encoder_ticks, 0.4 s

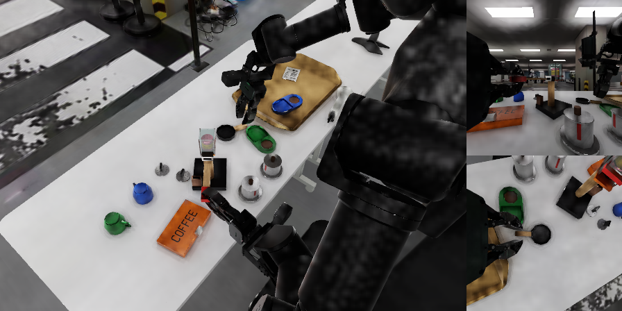R joints -65 -29 90 -65 -34 42 33, 511 -159 48, 10 24 -97, 92 -38 0, 28. L joints 2 44 -65 -98 -35 44 54, 354 207 134, 99 -12 0, 0 0 -100, 16. Camera 5 535 918, 38 -48 -79, -78 -62 0
1311,1719,3077,1310,1656,2522,2421,28,2076,2551,1306,932,1645,2554,2667,16

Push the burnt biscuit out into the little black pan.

1339,1797,3066,1426,1656,2494,2411,28,2076,2551,1306,932,1645,2554,2667,0
